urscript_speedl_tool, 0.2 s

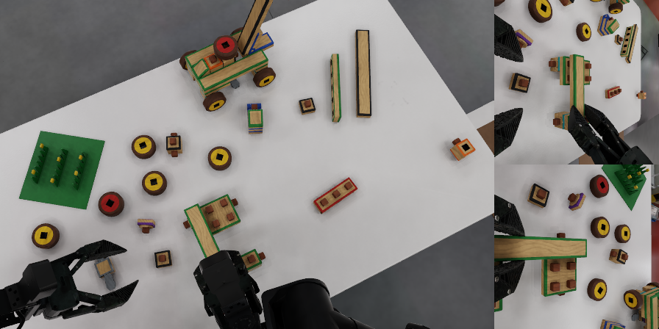R -62 930 111, -29 75 59, 90 0 44, 31. L -217 910 96, 74 57 35, 43 0 -90, 60. Camera 1004, 0 95 31, 100 0 0

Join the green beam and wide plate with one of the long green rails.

speedl(in_tool([-0.014, -0.008, 0.008, 0.00, 0.00, -0.01]), a=5) # right
rq_move(255) # right
speedl(in_tool([0.000, 0.000, 0.000, 0.00, 0.00, 0.00]), a=5) # left
rq_move(92) # left
